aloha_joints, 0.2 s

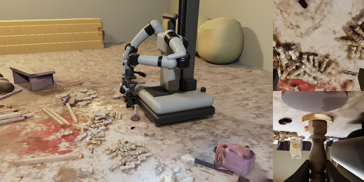R joints -49 18 -124 -56 -133 44 13, 260 -10 91, -8 85 -53, -100 -10 0, 18. L joints -29 65 -27 -125 -25 -53 -91, 364 189 323, 3 2 -100, -2 100 2, 90. Camera 833 1718 890, -30 -89 -34, -95 32 0
[-0.510, 1.141, -0.476, -2.190, -0.441, -0.931, -1.597, 1.00, -0.848, 0.319, -2.170, -0.969, -2.316, 0.767, 0.227, 0.20]

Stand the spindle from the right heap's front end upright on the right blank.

[-0.510, 1.141, -0.476, -2.190, -0.441, -0.931, -1.597, 0.99, -0.843, 0.282, -2.212, -0.935, -2.280, 0.796, 0.203, 0.05]
